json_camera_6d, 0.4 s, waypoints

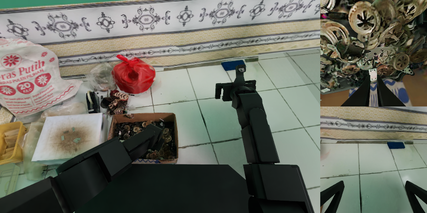R 302 -93 616, 10 -47 88, 99 -7 -15, 99. L -43 218 752, -8 62 78, 88 42 -24, 10. Base. Camera 835, 1 -50 -86
{"right": {"position": [0.302, -0.093, 0.616], "rotation": [-0.131, -0.882, -0.452, 0.987, -0.071, -0.147], "gripper": 0.099}, "left": {"position": [-0.043, 0.218, 0.752], "rotation": [0.474, -0.663, 0.580, 0.877, 0.417, -0.240], "gripper": 0.010}, "base": [0.000, 0.000, 0.000]}

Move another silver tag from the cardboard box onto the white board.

{"right": {"position": [0.302, -0.093, 0.617], "rotation": [-0.129, -0.881, -0.455, 0.987, -0.069, -0.145], "gripper": 0.099}, "left": {"position": [-0.039, 0.217, 0.745], "rotation": [0.477, -0.647, 0.594, 0.874, 0.419, -0.245], "gripper": 0.007}, "base": [0.000, 0.000, 0.000]}
